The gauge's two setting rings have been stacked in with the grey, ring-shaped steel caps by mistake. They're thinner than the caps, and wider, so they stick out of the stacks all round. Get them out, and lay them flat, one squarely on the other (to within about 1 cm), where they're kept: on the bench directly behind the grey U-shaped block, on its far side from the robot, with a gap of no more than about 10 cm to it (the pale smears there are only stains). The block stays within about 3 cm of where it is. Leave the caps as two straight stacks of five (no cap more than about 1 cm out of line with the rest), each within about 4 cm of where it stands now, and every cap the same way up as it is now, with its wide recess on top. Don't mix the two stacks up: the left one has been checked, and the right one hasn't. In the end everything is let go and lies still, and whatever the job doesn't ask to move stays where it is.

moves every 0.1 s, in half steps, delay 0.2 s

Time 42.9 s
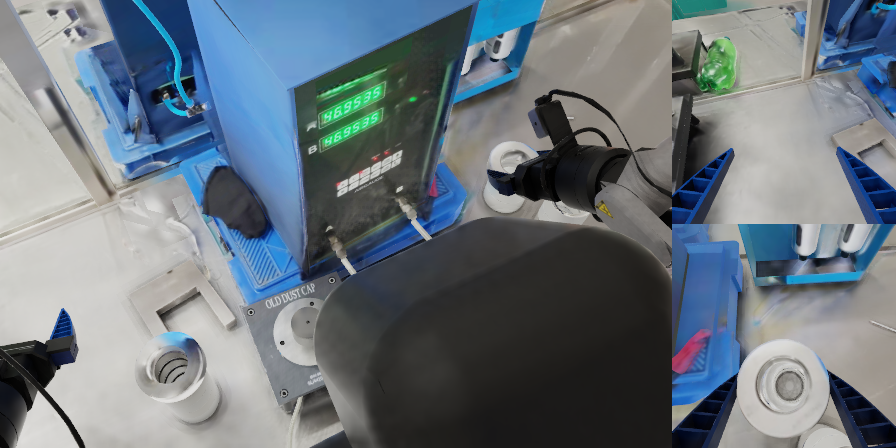C561 R570714392470572562591501542082e625661292 L397699321483557580598500521102e449694228

R458458442498470506490e509490480
R452450431499466506490e510488476
R448444423499462506490e511486474
R448442414501458507490e511484474
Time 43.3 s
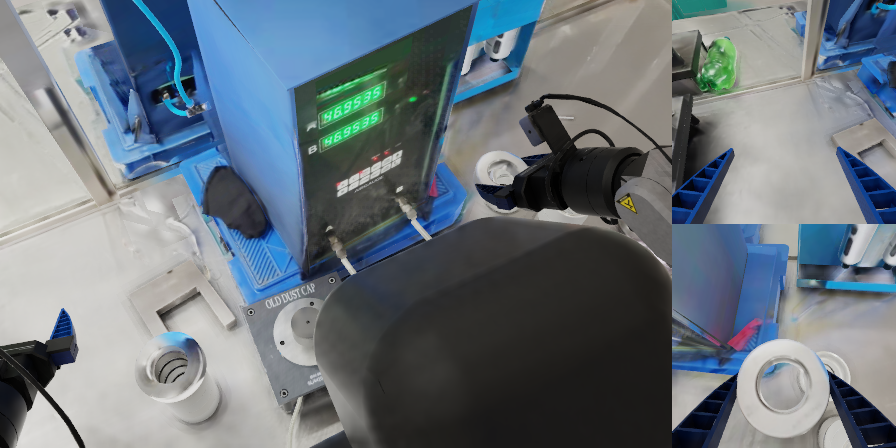C561 R562708383458572555582505557082e627659289 L397699321483557580598500521102e449694228

R449438408506454507490e512484472
R448438399506452507490e510482472
R452438396508454506490e509482474
R456442396510454507490e510482472
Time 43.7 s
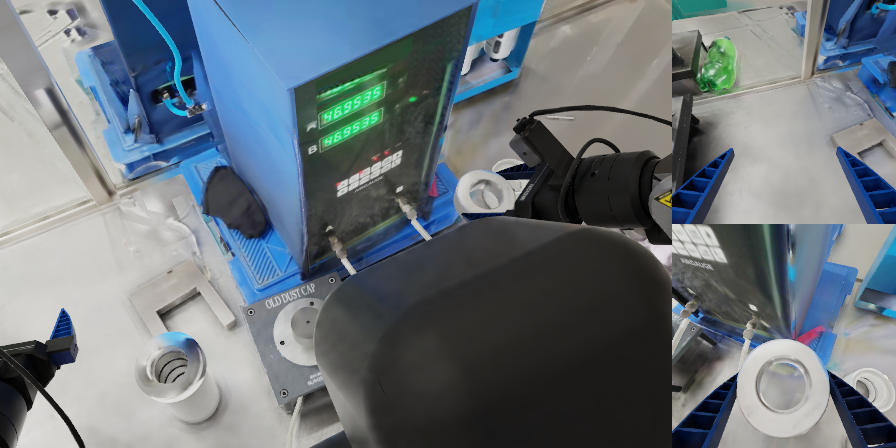C561 R549693363436568537556507583082e629655284 L397699321483557580598500521102e449694228

R460446395510454507490e509482475
R468452399508458506490e508484477
R474458406507462505490e505486478
R478464414507468505490e504486480
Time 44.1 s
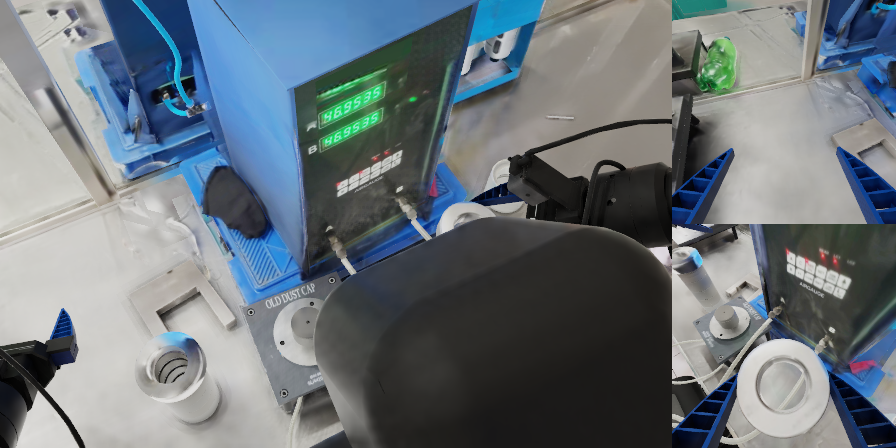C561 R540680342424562518524502597082e631652279 L397699321483557580598500521102e449694228

R485472430507474505490e504488482
R491482446503480503490e502492486
R497490468499488502490e501496494
R498498484e502498496
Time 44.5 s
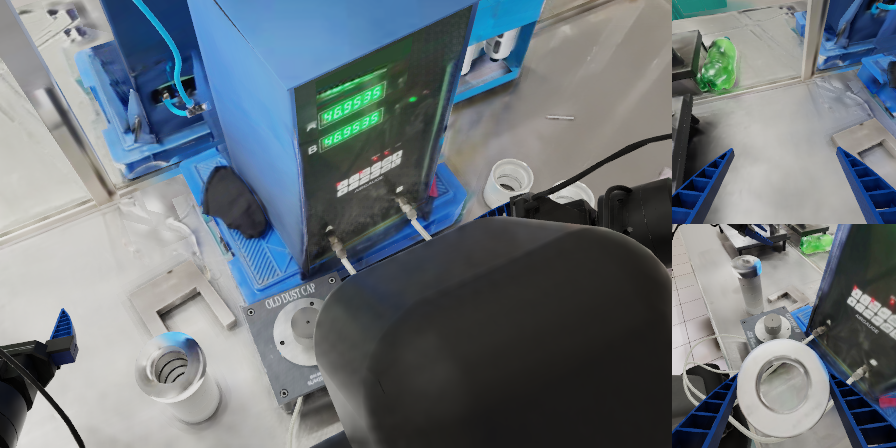C561 R536673327419559505504496600083e632649276 L397699321483557580598500521102e449694228

R499500493
R498502495
R498500495
R500500496
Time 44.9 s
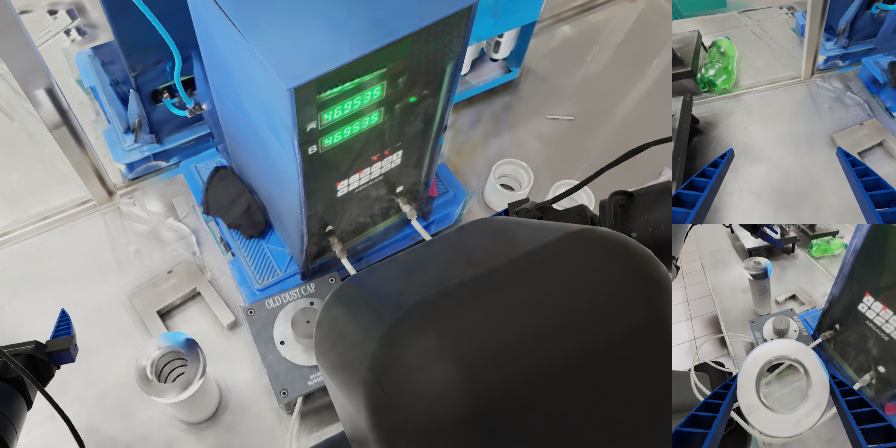C561 R535672324419558502499495600083e632648275 L397699321483557580598500521102e449694228

R500500496
R500502496
hold
hold
hold
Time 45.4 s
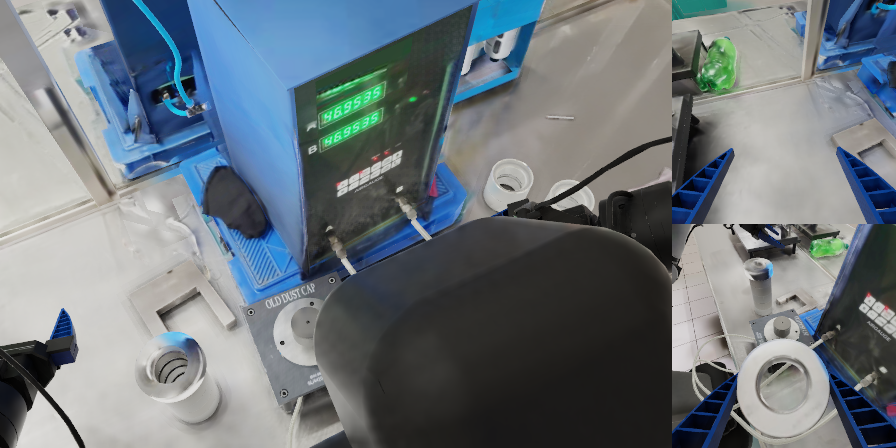C561 R535672323419558501498496600083e632648275 L397699321483557580598500521102e449694228

hold
R499500502e498504499
R493498506498502504490e496510505
R484496513497504507490e493520512
R472496518495504511490e488530523
R464492523494504513490e483538534
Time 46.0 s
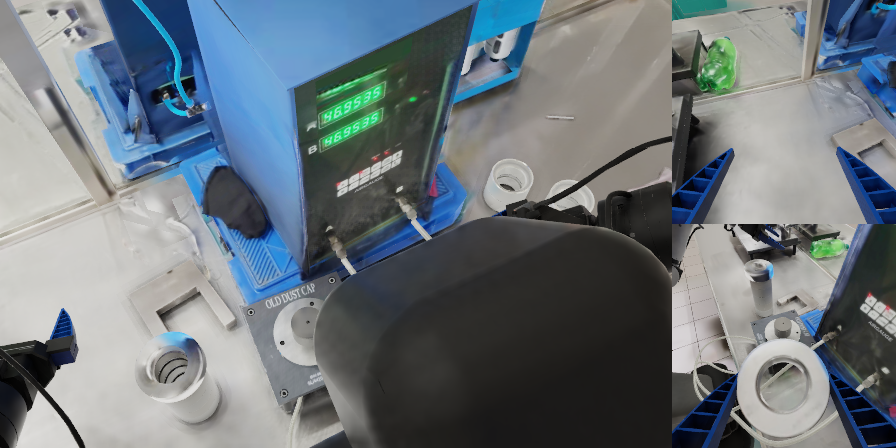C561 R534672324418557501499498600083e632650276 L397699321483557580598500521102e449694228

R455490524492502514490e478544545
R444490524490500518490e471548553
R433488523488500517490e464552558
R422486518487498516490e455550568
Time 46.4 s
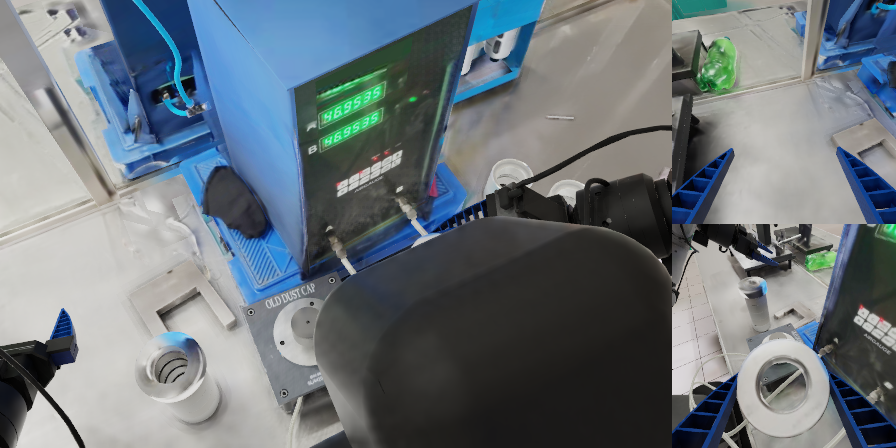C561 R527671328413550500501504600083e628657283 L397699321483557580598500521102e449694228

R412484512488494517490e448548575
R404484506487490514490e439542580
R397484496486488511490e431536588
R388482486488484508490e424526589
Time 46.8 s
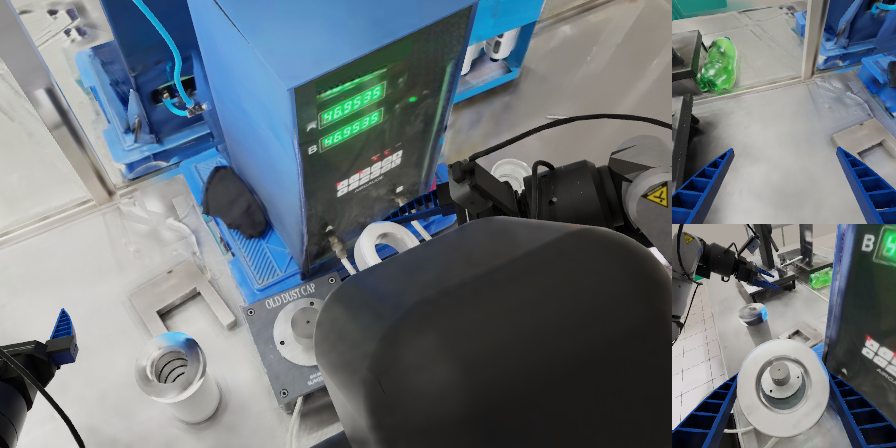C561 R511670331409540493499514599083e619667297 L397699321483557580598500521102e449694228

R386484472489482504490e417516590
R385486463494482499490e413504591
R389492454495480496490e408494586
R392496447501478492490e405482583
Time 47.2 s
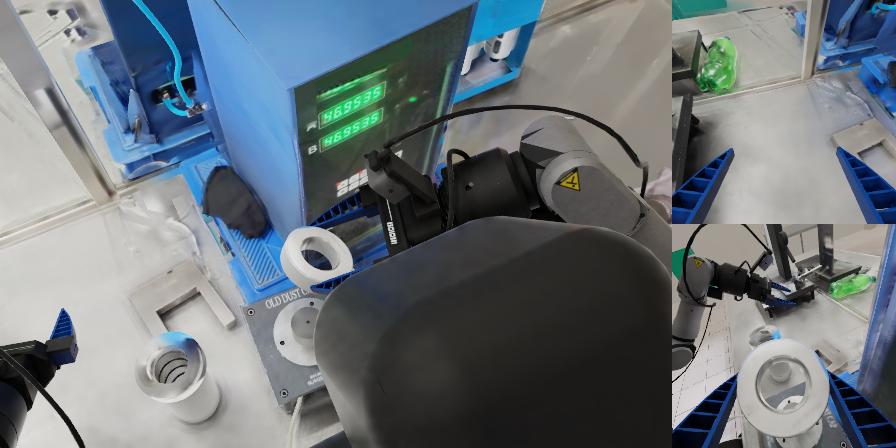C561 R489668328409536481489524596082e603672314 L397699321483557580598500521102e449694228

R398502443505480489490e403470578
R408506440508482486490e406462570
R418514443513484484490e407454562
R429520447518486484490e411446553
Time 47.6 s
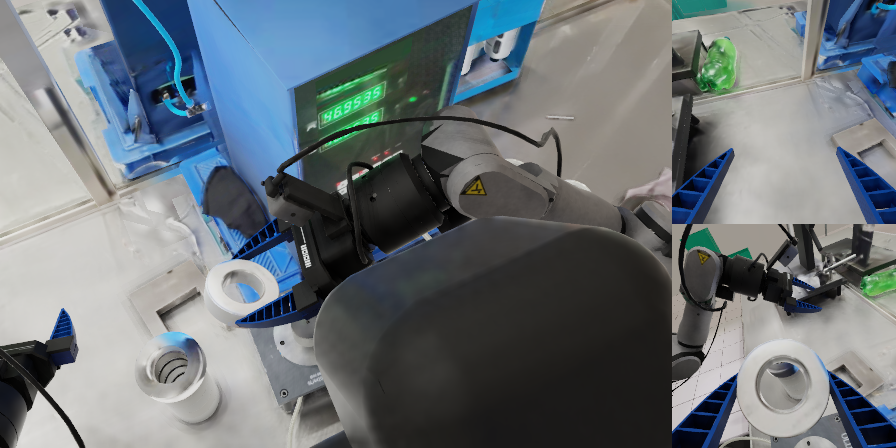C561 R471669319414542470479526594082e587669329 L397699321483557580598500521102e449694228

R439524456520488485490e420442544
R447528466522490485490e426442535
R456528476523494486490e432442527
R465526485524496489490e441444520
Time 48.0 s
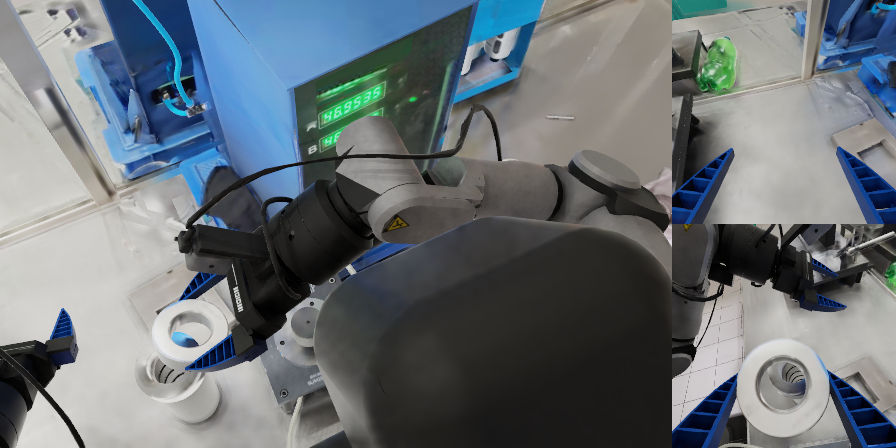C561 R455676308425557467473519594082e568658340 L397699321483557580598500521102e449694228

R470522494524496491490e448448514
R476518500521498492490e457454509
R480512506518500495490e466462507
R484508506514500497490e476472505
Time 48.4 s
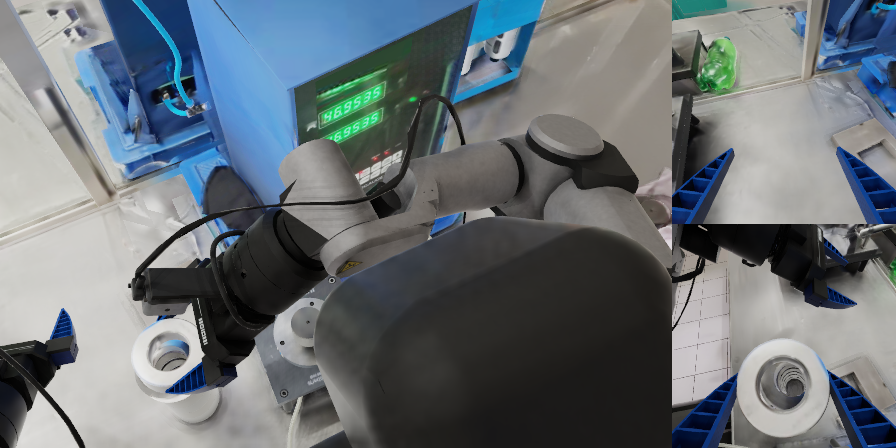C561 R449682305431568474472509596082e557649344 L397699321483557580598500521102e449694228

R489502506509500500490e486482503
R492496503e495492502
R494492504
R495492502
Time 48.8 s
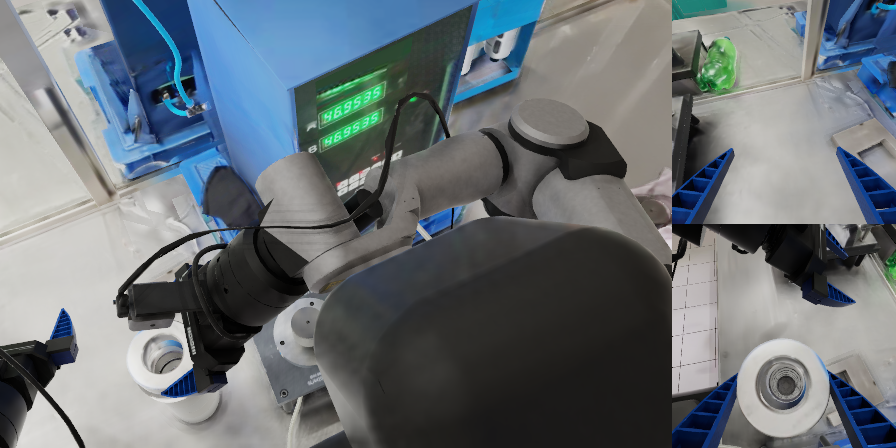C561 R447685305434573480472501596082e552643345 L397699321483557580598500521102e449694228

R495492502
R495492502
R497494503
R497496501
R497496501
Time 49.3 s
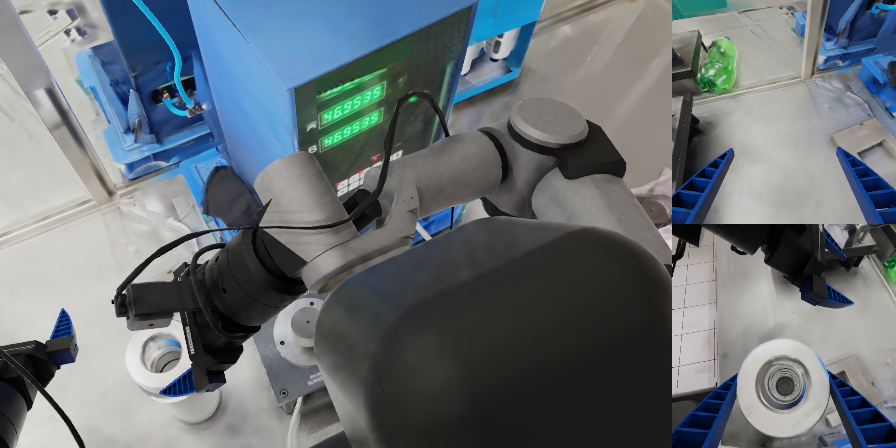C561 R447685306434573480472500596082e552643345 L397699321483557580598500521102e449694228

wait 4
R500512500
R500524500
R503536497
R505530498
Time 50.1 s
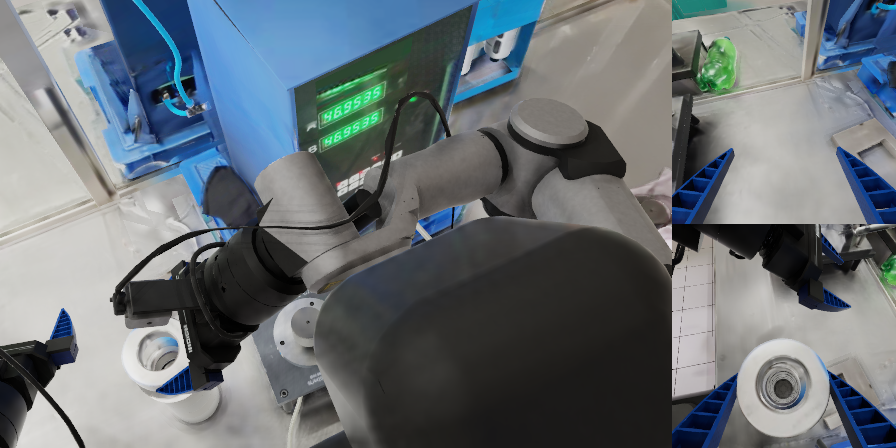C561 R446685306433572481472500596082e552643345 L397699321483557580598500521102e449694228

R504524500
R502520501
R502518501
R502512501500500500521
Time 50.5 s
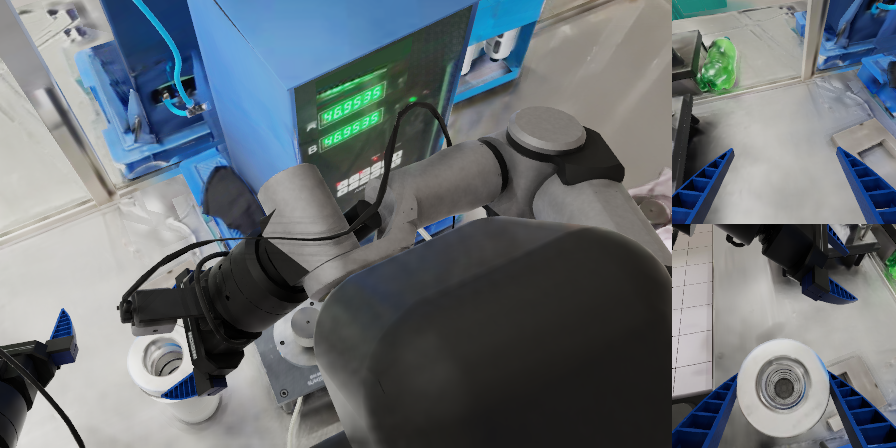C561 R446690306433572481472500596082e553646344 L397699321483557580598500521102e449694228

R503508499500500500521
R504508500501500498517
R508512501
R508512501
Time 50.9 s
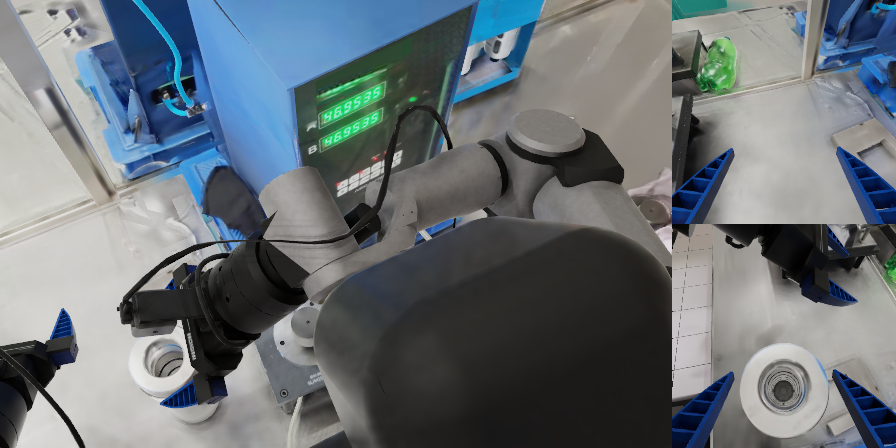C561 R445690306432571481472499596101e553646344 L397699321483557580598500521102e449694228

R508512501
R506512501
R513500501
R517486505
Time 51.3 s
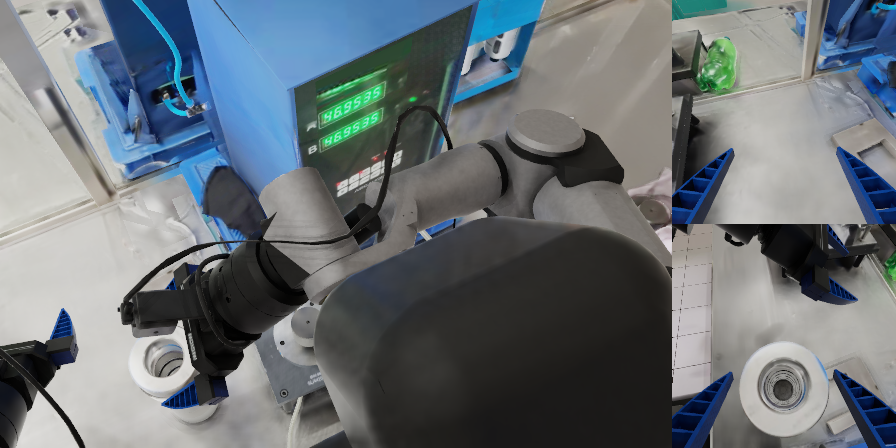C561 R446690306432571481472499596102e553646344 L397699321483557580598500521102e449694228

R517476505
R517474507
R517476505
R517474507
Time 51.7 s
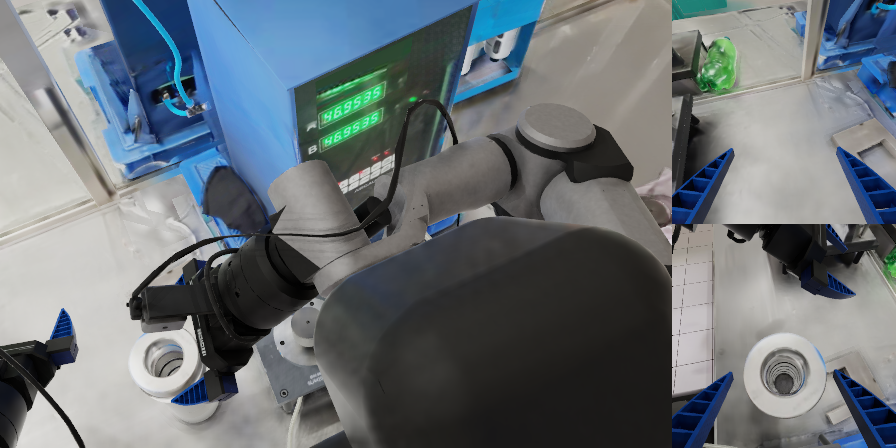C561 R449688306433572481472500596102e556645345 L397699321483557580598500521102e449694228

R517474505
R517474507
R509484504
R501494503
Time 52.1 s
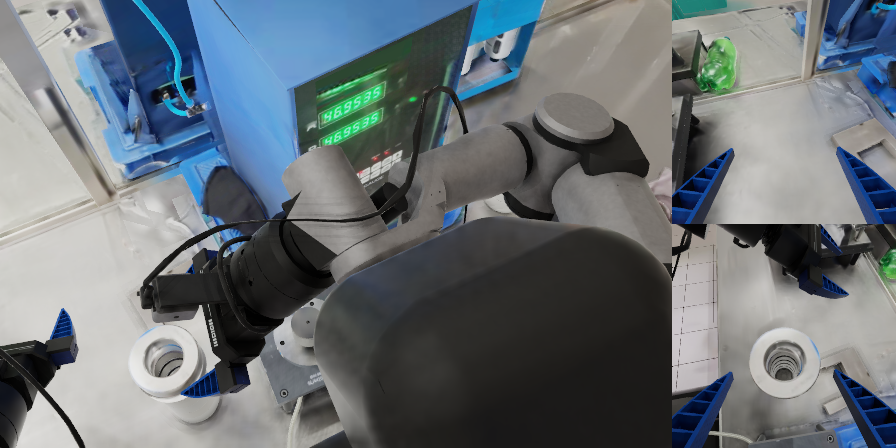C561 R453683307433572481472500596102e558642346 L397699321483557580598500521102e449694228

hold
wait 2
R503498499498498499500e503502499
R505496498495498502500e509508500
R506492501491500505500e519520495
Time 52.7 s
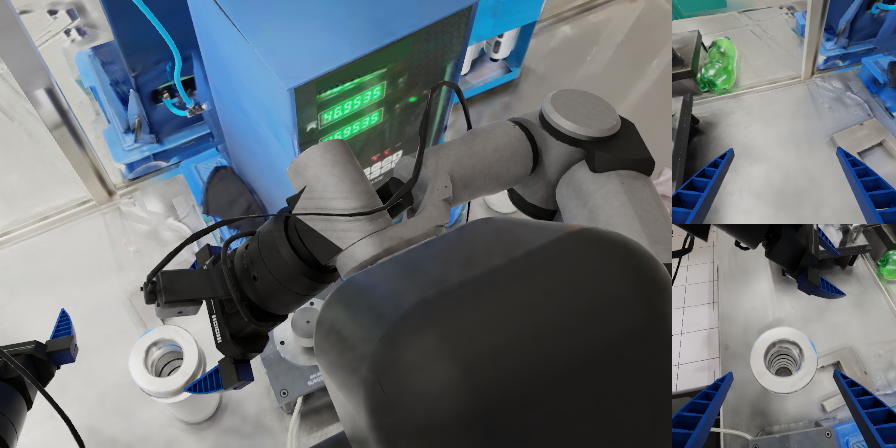C561 R454682308433572481472500596102e560642346 L397699321483557580598500521102e449694228

R515488496487498505500e529530493
R519484495483496508500e539538491
R525480502480498511500e550544485
R529476508478500515500e560550478
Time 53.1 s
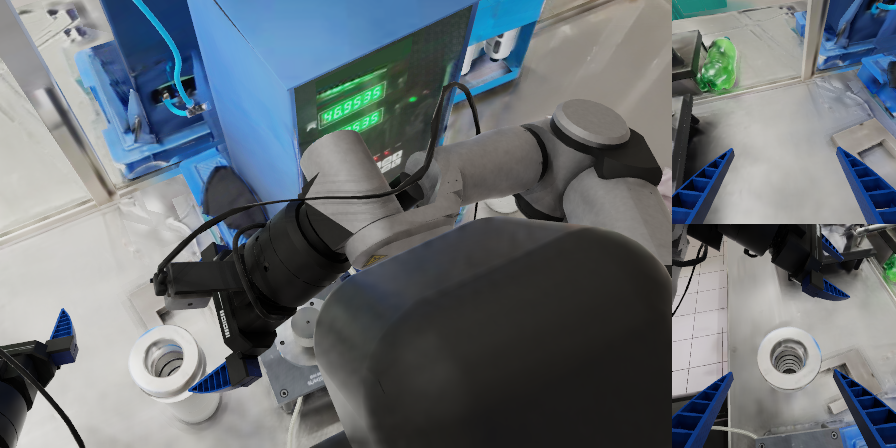C561 R456680307431568475470505595102e564646345 L397699321483557580598500521102e449694228

R534472517477500518500e567552472
R540470524478502521500e574550465
R548470536481506522500e580548456
R556472542483508523500e583544449
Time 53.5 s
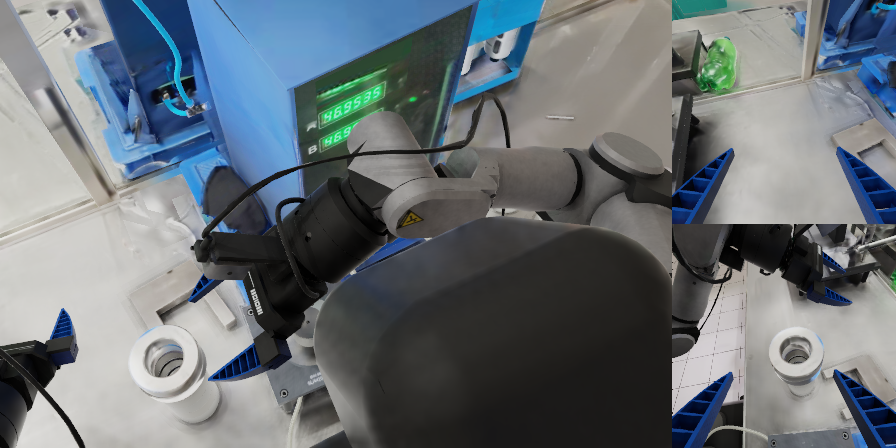C561 R462675309425556464467516593102e576655341 L397699321483557580598500521102e449694228

R563474551486512522500e587538440
R569476556490516522500e590530434
R577476558496516524500e591522426
R586482557499518522500e591512422
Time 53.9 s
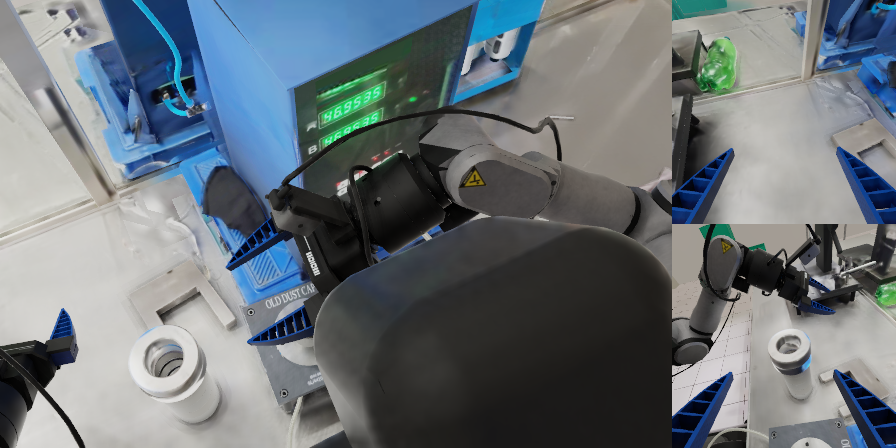C561 R474669317415539464469520593102e593663330 L397699321483557580598500521102e449694228

R589486556504520517500e585500419
R591486551507520514500e581488420
R589486545510520513500e574480421
R588488538513520510500e567472422
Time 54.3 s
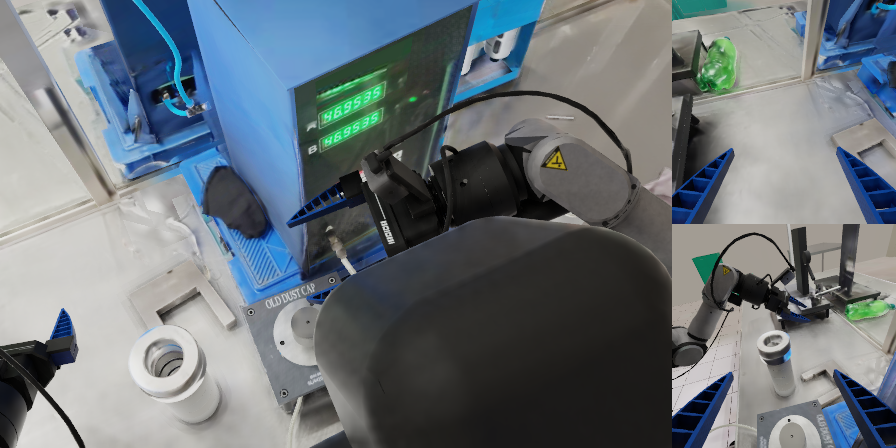C561 R491664328407525474477514596102e610665315 L397699321483557580598500521102e449694228

R582490531513518506500e560464428
R577490525514514502500e552460435
R568490519515512500500e543458442
R560488513516512498500e536458448
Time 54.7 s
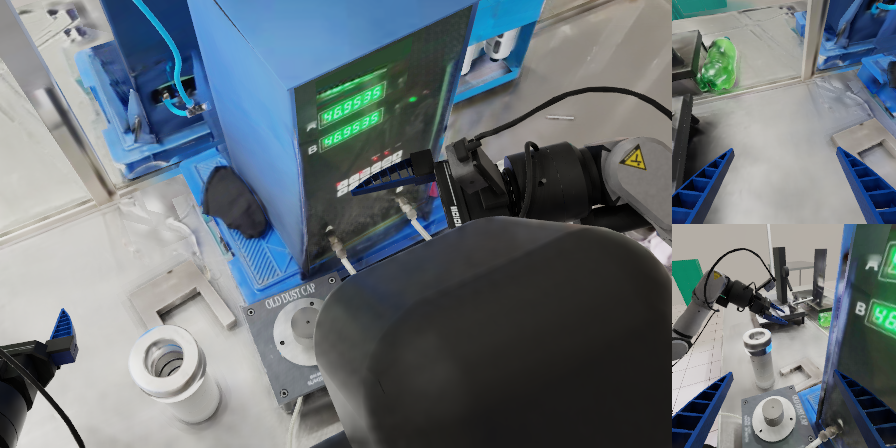C561 R508661335403520488488503599102e623659300 L397699321483557580598500521102e449694228

R551488509514510497500e531458454
R541490507512506498500e522462464
R531492505510504498500e516470474
R523494503505504498500e511478481
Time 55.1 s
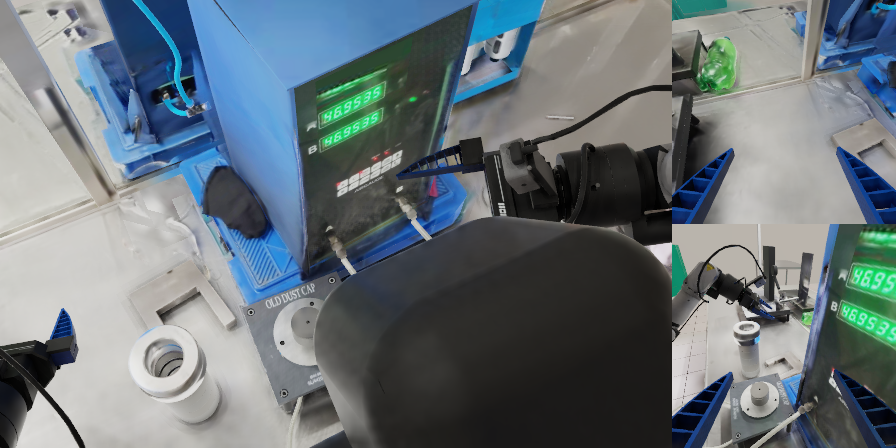C561 R519659337402522497495492600102e630652290 L397699321483557580598500521102e449694228

R513496501e507486488
R504498502e502494494
hold
hold
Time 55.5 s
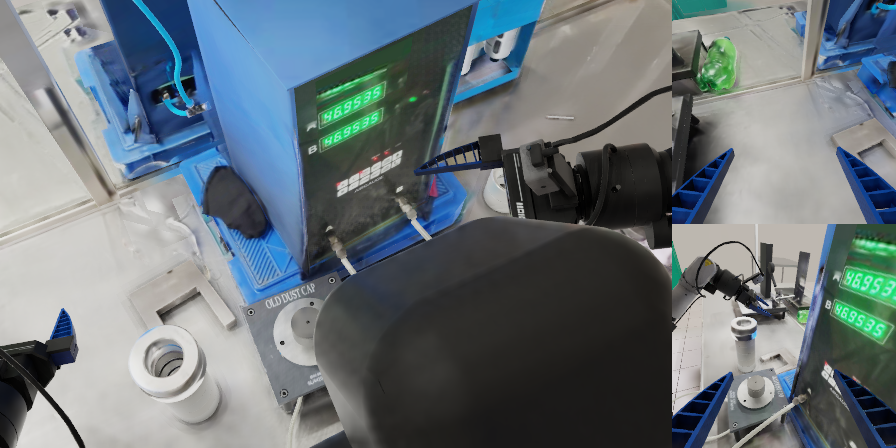C561 R523658338403523499496489599102e632648287 L397699321483557580598500521102e449694228

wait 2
R509504515503504499500e500504496
R536520553506516496500e495514487
R575542598508530492500e490530474
R616566629507544490500e485542465
R656590638502552486500e478550460
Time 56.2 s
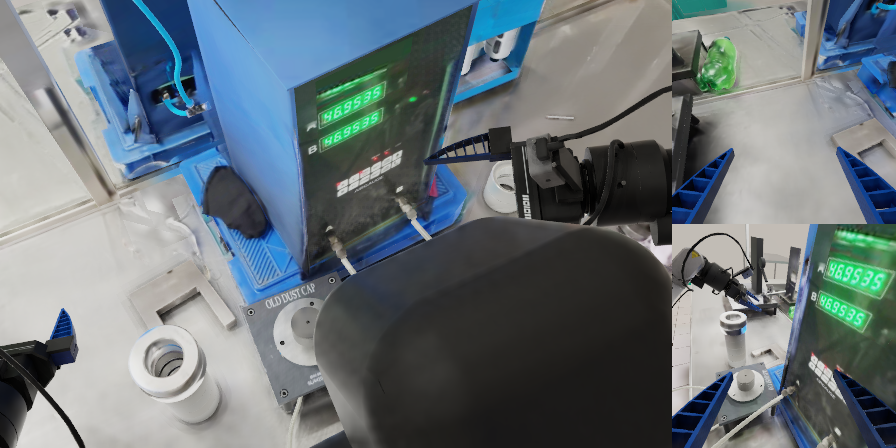C561 R528661345403525507504486599102e632650285 L397699321483557580598500521102e449694228

R689614622494558484500e471554457
R705634590485560485500e465556454
R706652544475556487500e463552455
R683656501471550492500e463546460
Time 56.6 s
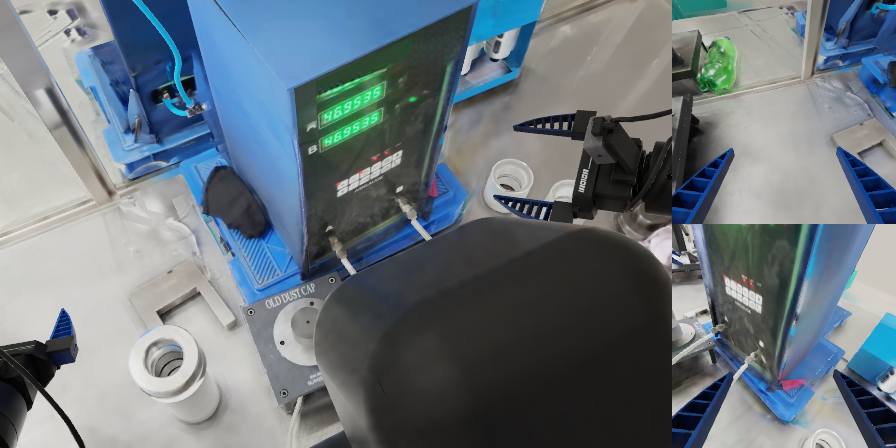C561 R562682371417537541538484591102e627659277 L397699321483557580598500521102e449694228

R648646471472542494500e463540464
R603616458475530498500e470530474
R557570468484518502500e482518486
R521526487495508502500e493506495
